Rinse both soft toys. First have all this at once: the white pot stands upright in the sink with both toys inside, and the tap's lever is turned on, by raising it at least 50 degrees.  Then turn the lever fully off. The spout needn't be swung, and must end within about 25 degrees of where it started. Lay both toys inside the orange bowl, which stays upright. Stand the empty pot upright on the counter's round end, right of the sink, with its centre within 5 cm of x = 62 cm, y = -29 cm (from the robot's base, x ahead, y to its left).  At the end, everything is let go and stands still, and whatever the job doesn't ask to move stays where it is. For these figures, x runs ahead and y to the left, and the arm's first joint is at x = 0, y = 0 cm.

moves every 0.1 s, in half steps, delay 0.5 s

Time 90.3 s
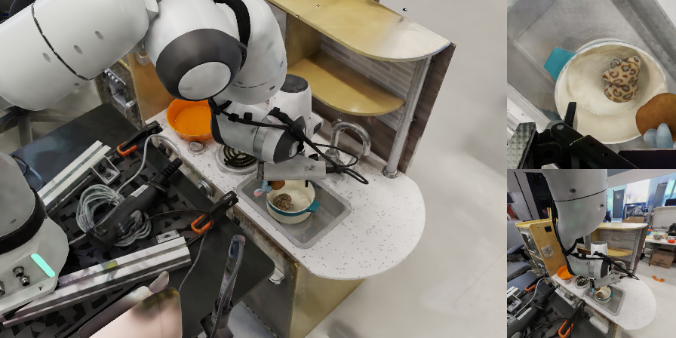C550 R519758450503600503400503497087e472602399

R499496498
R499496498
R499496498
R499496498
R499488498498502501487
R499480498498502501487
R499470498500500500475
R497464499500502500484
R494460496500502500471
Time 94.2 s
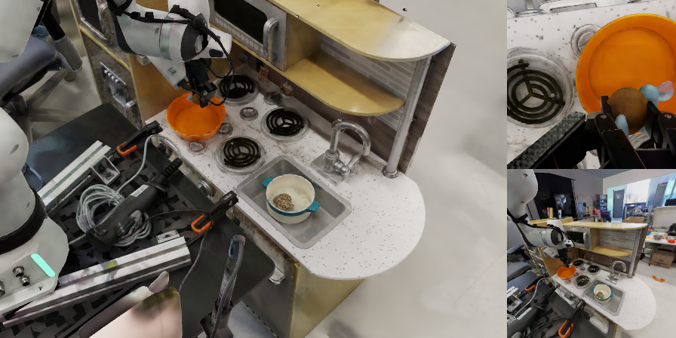C550 R463733501500600505440496580032e438580430

hold
hold
hold
hold
hold
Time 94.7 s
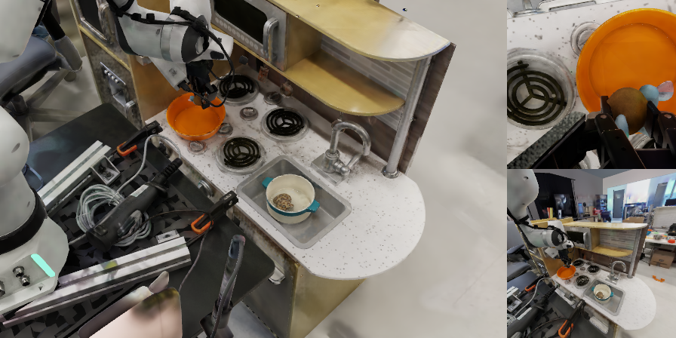C550 R464735502500600505443496582032e438581431

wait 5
R499516498497500499490
R499534498496500500490
R499558498494500501490
R501576502491500500490
R507572501493500499514
R512558501495500498506
R514540497499500498521
R517526494499500498520
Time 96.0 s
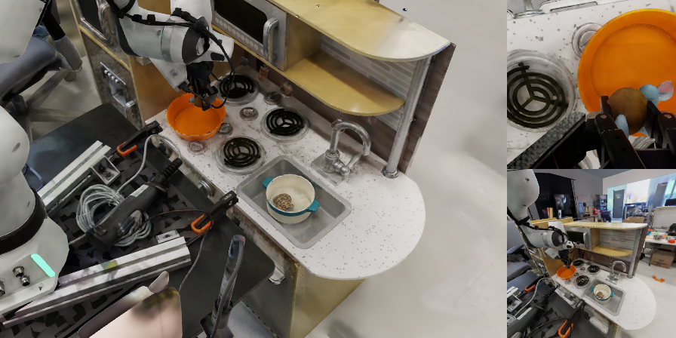C550 R463736501500600504443497582032e438583431

R518518491501500497527
R518514491502500499518
R517516489502500499529
R516516487502498499523
R515522490504498500520
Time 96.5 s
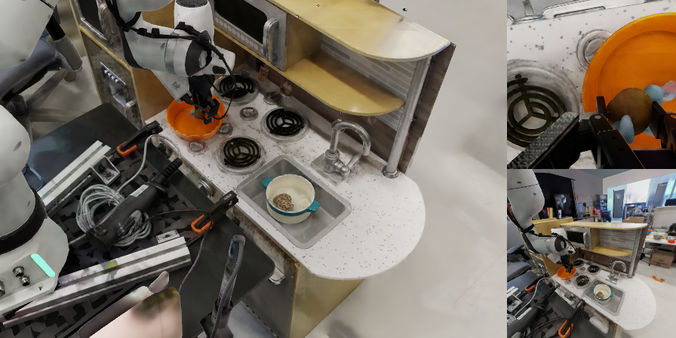C550 R464746499500600500443500582044e439590434

R513526491504498500511
R512534496
R509540500504496500500
R507540505506496499500
R507540510506496499500
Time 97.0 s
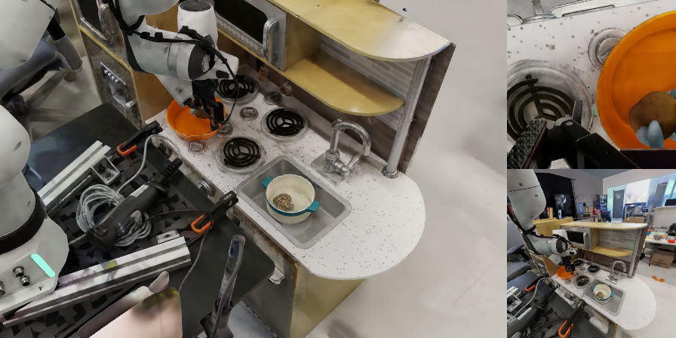C550 R466748497500600498444502583080e440592435

R507536510506496499500
R509534509506496499500
R509532509506496499500
R509530509505494497500
R509526509505494497500
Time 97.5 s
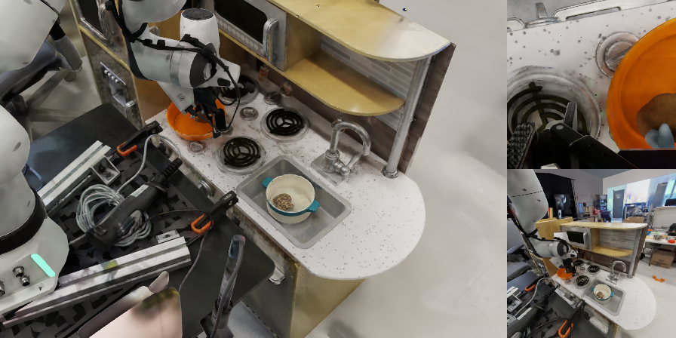C550 R467753495500600498445502583088e441595435

R508524507505494497500
R507522505504494498500
R507522505504494498500
R506522504504494498500
R506522504504494498500
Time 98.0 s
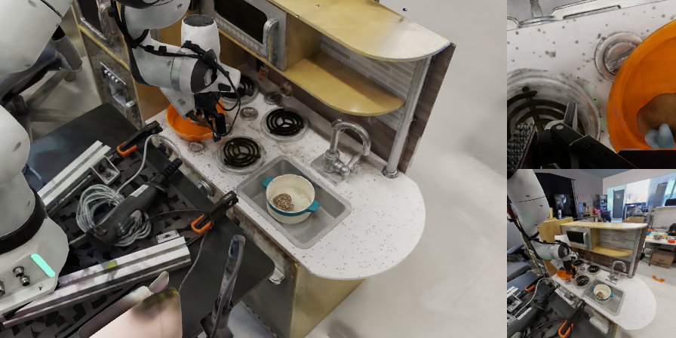C550 R467756495500600498445501584088e441598436

R504520503504496498500
R503518501
R501516502
R501516502
R500516500
R500516500
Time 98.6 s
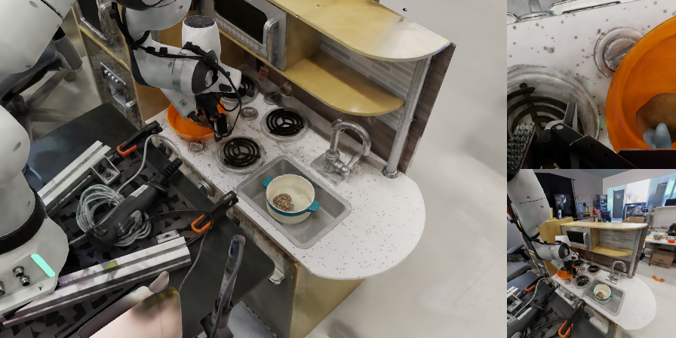C550 R468757496500600499444501583088e441599436

R500516500
R500516500
R500514500
R500514500
R500514500
R500514500
R500514500
R500514500
R500514500
R500514500
R500514500
R500512500
R505516504504486498500
R508518507504474495500
R510518511505462493500
R509518513505454493500
R508516516505450493500
R506514517504448491500
R505514518504448491500
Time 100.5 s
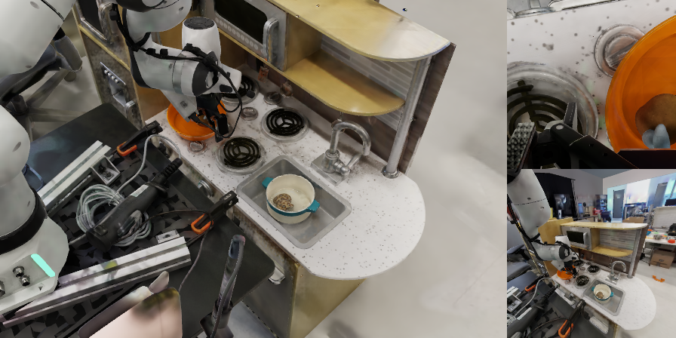C550 R468757496501600500442501581088e441600436

R502512517504448491500
R499510516503446489500
R497510517502446490500
R495508516499446489500
R493506517499446489500
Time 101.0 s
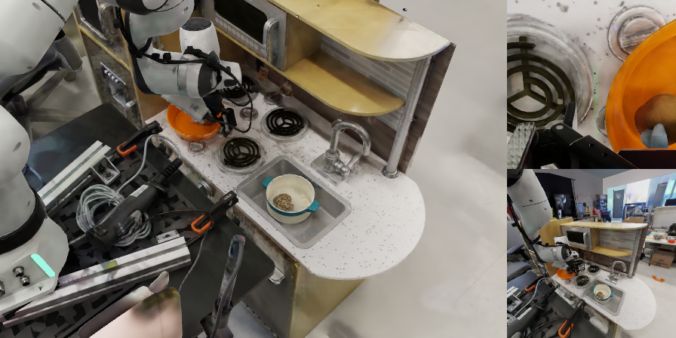C550 R471757499506600504421502562088e442601436

R491502518497448490500
R490498516496450493500
R492490515495456496500
R491484513495460496500
R490474512496470497500
